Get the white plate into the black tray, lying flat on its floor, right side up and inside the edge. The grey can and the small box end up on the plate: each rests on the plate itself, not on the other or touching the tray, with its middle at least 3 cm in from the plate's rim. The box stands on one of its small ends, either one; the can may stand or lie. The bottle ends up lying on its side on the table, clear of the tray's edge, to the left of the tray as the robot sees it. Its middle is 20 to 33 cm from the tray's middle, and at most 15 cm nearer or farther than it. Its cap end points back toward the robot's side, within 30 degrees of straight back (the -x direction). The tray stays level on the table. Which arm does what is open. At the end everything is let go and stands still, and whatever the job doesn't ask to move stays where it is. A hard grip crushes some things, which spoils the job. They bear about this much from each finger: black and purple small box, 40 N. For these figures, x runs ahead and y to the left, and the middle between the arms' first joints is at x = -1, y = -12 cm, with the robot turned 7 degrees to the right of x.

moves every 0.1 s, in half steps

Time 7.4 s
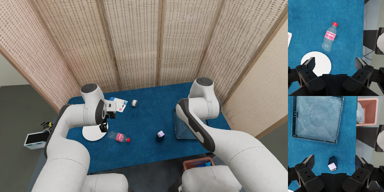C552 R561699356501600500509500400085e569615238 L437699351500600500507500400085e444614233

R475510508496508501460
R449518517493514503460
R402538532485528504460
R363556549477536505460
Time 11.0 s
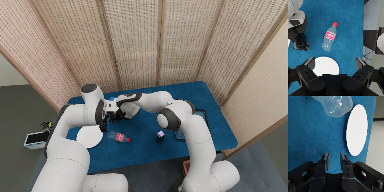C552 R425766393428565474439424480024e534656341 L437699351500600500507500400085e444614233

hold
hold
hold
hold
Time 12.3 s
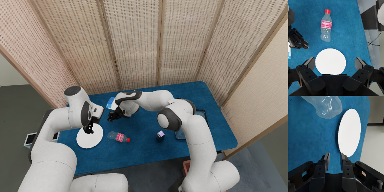C552 R422759390428563469443422474024e534654340 L418699350500600502477502403085e441615233

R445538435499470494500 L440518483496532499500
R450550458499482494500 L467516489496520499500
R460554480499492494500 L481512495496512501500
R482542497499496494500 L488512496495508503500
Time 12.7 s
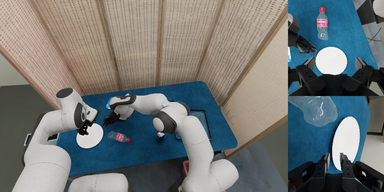C552 R413764382431563463446422469024e528659339 L414700348502600502468502405085e440615232

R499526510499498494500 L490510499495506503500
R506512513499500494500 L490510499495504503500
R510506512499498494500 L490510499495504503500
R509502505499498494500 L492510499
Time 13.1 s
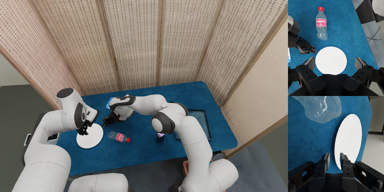C552 R412766384431563464446422469024e527661340 L413701348501600501467501406085e440615233

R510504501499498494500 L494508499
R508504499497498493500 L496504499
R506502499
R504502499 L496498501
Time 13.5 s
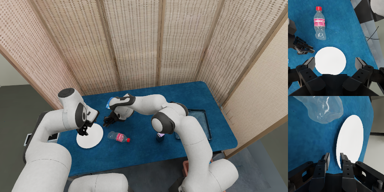C552 R413766384433564463444423469024e527661340 L413702348500600499466499406085e440614234

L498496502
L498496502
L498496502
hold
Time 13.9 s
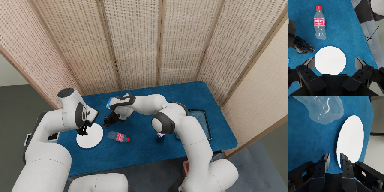C552 R414767384433564462443423469024e527662340 L412702348500600500466500406085e440614234

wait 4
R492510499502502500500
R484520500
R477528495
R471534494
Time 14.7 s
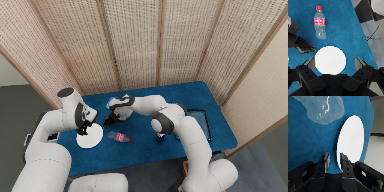C552 R412768383433564462444423469024e526663340 L412702348500600500466500406085e440614234

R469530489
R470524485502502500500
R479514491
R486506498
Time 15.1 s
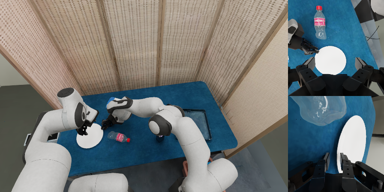C552 R409772380434564461444423469024e524666339 L412702348500600500466500406085e440614234

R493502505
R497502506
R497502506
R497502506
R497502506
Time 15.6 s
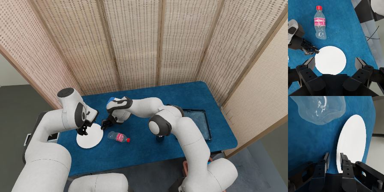C552 R408772380434564462444423469024e524667339 L412702348500600500466500406085e440614234

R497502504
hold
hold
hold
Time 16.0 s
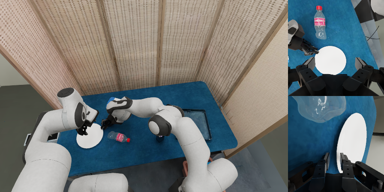C552 R408772381433564463444424469024e523667339 L412702348500600500466500406085e440614234

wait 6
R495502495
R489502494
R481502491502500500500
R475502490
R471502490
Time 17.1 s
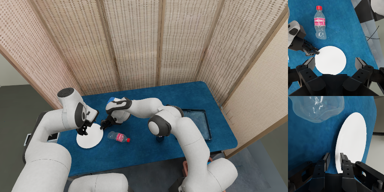C552 R406772380433565463444424469024e523667339 L412702348500600500466500406085e440614234

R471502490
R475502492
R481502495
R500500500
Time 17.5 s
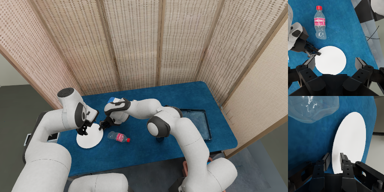C552 R404772379433565464443424468024e522668338 L412702348500600500466500406085e440614234

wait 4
R500496498
R499492496
R497492492498496500500
R496490489
R494492489
R494492487496494499500
R494494489496494499500
R494494489496494499500
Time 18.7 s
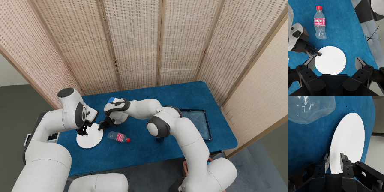C552 R403772378433564463444423469024e521668338 L412702348500600500466500406085e440614234

R495496491498496498476
R495496495498496498476
R495496495498496498479
R494496497500496498490
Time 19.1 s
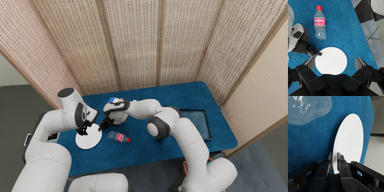C552 R402771377433564462445423469010e521668338 L412702348500600500466500406085e440614234

R496500497500498498490
R498504498500498498490
R500480498
R502456498
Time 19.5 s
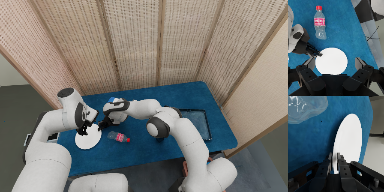C552 R401770376433563461445422469009e521667338 L412702348500600500466500406085e440614234

R508412499501496496491
R514374498503494496491
R543348496505482495492
R572340494505472493494
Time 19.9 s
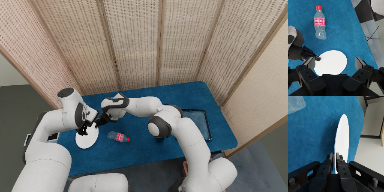C552 R400755377434563458447422466006e522661336 L412702348500600500466500406085e440614234

R619354491503454492494
R653370490501442494494
R681398490499428496494
R694420490500418498494
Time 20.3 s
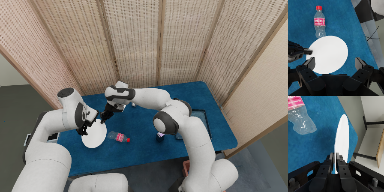C552 R419738376453565441456424451006e530652336 L412702348500600500466500406085e440614234

R697442491500410502494
R691456492499404504494
R687468493497402506494 L517518511502500498500
R683478495497400506494 L535536521504498499500
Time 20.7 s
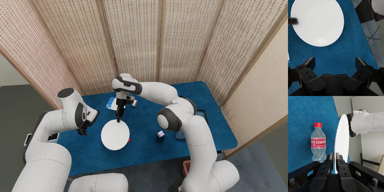C552 R451732375488566426483425436006e534652339 L413702349501600501466501406085e440614234

R678484498495398505494 L566576530
R680486498493398507494 L590610534
R680484496491398505494 L608638538
R683482495491396505494 L615654543492496499500
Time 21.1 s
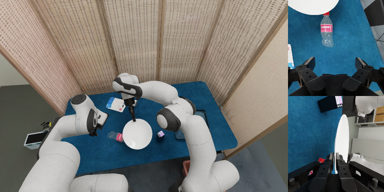C552 R478733376526565428517424438006e534653339 L426715353502600506466506406085e439613238

R682480497495396505494 L612662547490496501500
R685478491499394506494 L608664550490496501500
R695470480499392504494 L588658545490496502500
R706466474497390504494 L569652539490498502500
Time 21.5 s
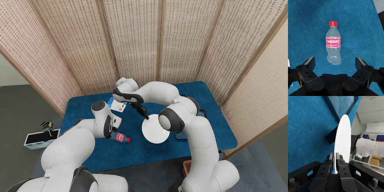C552 R502734380558565451547424454006e537643334 L441736357502600506466506406085e439608256

R717470465496390501494 L543628525487500504500
R729470457494390499494 L522606513487500504500
R732472451494392497494 L510568512489500504500
R732472447494394497494 L508538515493498503500
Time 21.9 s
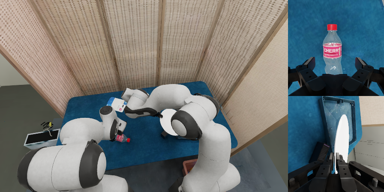C552 R528734382574566489564425485006e547623318 L444750357501600502465502406085e441607273

R725472444495398495494 L507518519
R717472443495400495494 L509508522
R701484443495406495494 L509508520
R686498443495410495494 L510510518
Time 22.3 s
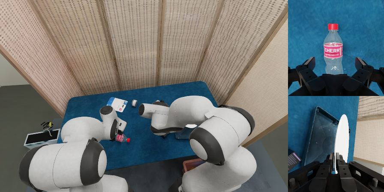C552 R554734382571565527563424518006e557610295 L444750358501600502466502406085e441607275

R654524442493420495494 L508512513
R624546441493430495494 L505514509
R585554446493452495494 L501512504
R557552456495472495494 L498508502
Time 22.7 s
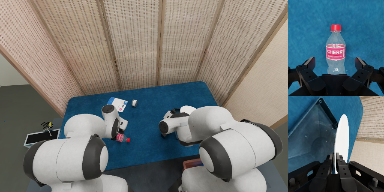C552 R571740378558564549550423540006e562607283 L445752360500600500467500406085e442607278

R533532467496488497494
R517518478 L496496497
R513510482 L496492497
R515506482 L497492495
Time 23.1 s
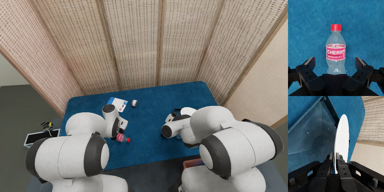C552 R572743377557564552548423543006e562607284 L445753360500600499467499406085e442607280

R515506482 L497492495
R515506482 L497492495
R515506482 L499492496
R514504486 L499492496
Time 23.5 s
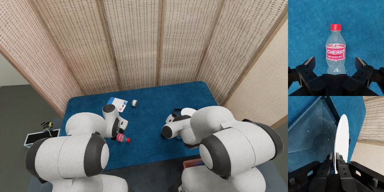C552 R574743375557565551548424543006e563607284 L445753360500600499466499406085e442607280

R509500491 L499492496
R505496497 L499494496
R500494500 L499496496
R498494500 L499498496
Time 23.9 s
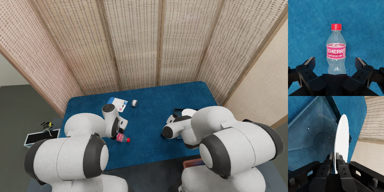C552 R575744374557565550548424543006e563607284 L445752360500600500466500406085e442607279

R498494500 L499502494
R498494500 L499504494
R500492500 L499504496
R500492500
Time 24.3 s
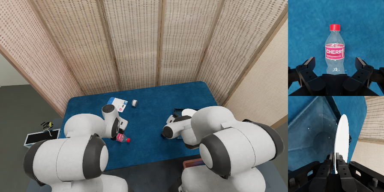C552 R574744374557565550548424543006e563607284 L445752359500600499466499406085e442607278

R500494500
R500494500
R500496500
hold
